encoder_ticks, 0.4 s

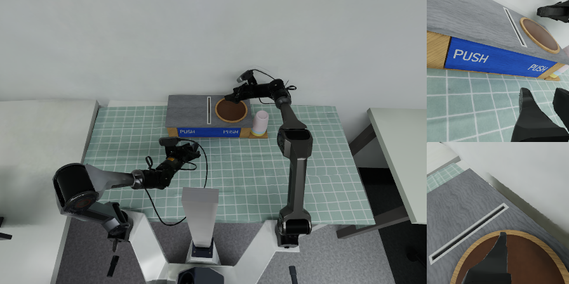R joints 4 138 -122 59 60 -69, 567 -101 152, 36 75 -55, 81 -54 -22, 70. L joints -52 85 -27 -46 -35 -4, 290 60 141, 81 -41 -42, -20 -86 47, 30. Camera -162 -24 914, 52 0 -85, 3 -100 2
2097,3613,657,2715,2734,1257,70,1454,3011,1741,1524,1650,2004,30

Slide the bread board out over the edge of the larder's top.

2097,3616,667,2723,2727,1247,70,1449,3029,1726,1519,1637,1965,30
